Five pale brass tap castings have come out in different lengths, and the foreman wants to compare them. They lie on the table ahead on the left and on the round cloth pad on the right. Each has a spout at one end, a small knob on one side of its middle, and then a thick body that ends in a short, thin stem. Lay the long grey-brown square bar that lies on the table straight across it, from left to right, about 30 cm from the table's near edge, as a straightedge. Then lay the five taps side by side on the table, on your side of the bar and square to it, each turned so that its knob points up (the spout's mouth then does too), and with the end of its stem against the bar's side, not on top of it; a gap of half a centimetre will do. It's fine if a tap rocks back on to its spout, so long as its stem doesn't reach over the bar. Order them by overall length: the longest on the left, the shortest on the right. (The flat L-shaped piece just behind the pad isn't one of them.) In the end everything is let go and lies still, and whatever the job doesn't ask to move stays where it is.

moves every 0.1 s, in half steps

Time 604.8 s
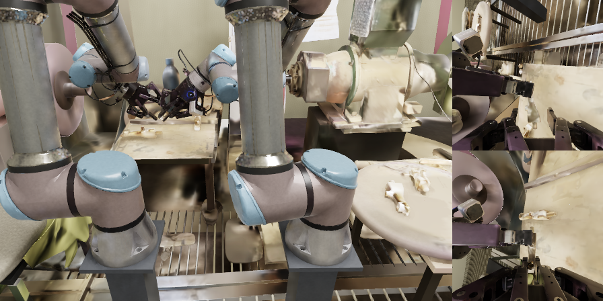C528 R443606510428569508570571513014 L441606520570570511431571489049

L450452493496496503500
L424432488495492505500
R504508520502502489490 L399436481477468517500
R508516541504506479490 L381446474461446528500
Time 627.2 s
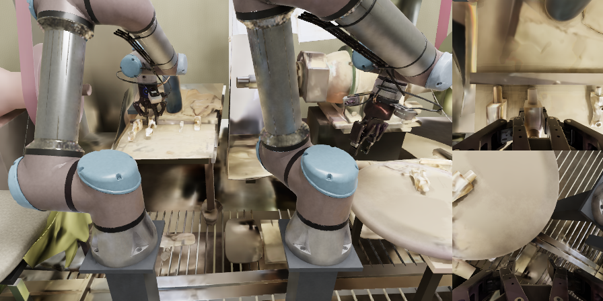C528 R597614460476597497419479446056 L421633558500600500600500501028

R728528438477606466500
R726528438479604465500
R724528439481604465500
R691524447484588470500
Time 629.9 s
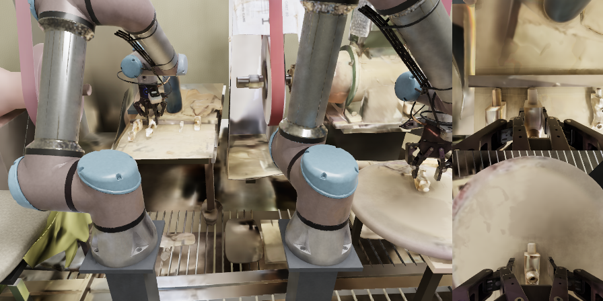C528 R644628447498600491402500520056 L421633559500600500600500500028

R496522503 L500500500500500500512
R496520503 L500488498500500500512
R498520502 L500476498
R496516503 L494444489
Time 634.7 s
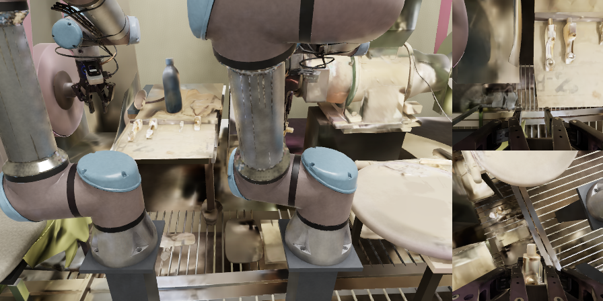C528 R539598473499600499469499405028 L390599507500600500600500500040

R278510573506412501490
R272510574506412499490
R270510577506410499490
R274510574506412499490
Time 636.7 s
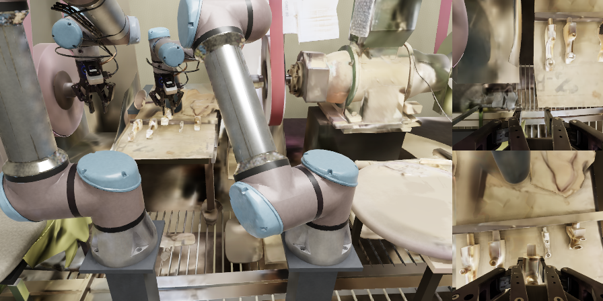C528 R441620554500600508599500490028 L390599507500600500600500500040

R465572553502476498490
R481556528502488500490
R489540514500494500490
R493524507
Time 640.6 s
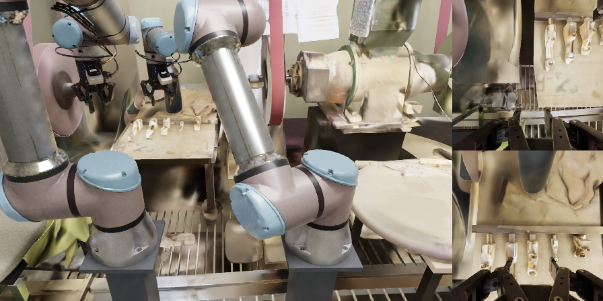C528 R434612558500600509600500501061 L390599507500600500600500500040

R498494500
hold
hold
hold
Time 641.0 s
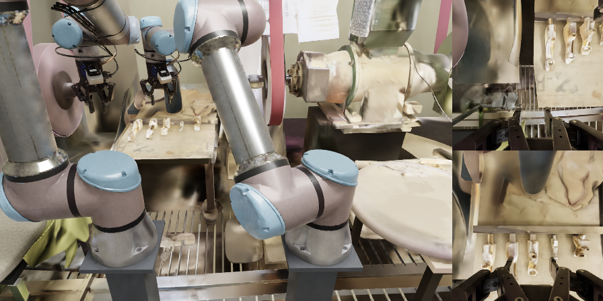C528 R434611558500600509600500501061 L390599507500600500600500500040

hold
hold
hold
hold
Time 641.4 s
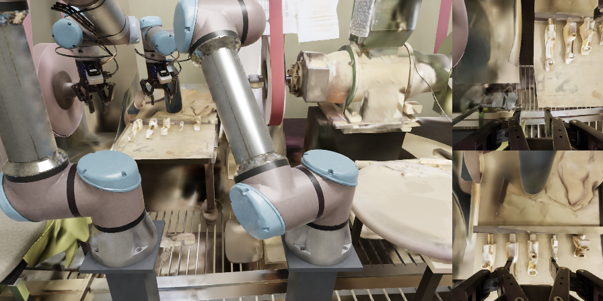C528 R434611558500600509600500501061 L390599507500600500600500500040

hold
hold
hold
hold
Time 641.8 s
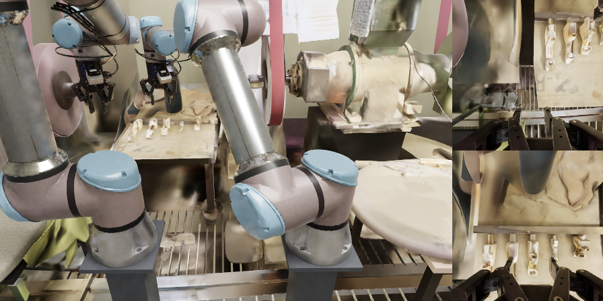C528 R434611558500600509600500501061 L390599507500600500600500500040

hold
hold
hold
hold
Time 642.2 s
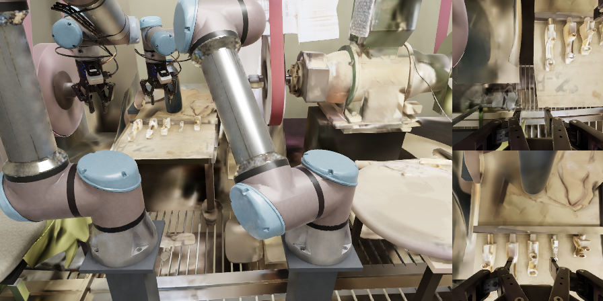C528 R434611558500600509600500501061 L390599507500600500600500500040

done
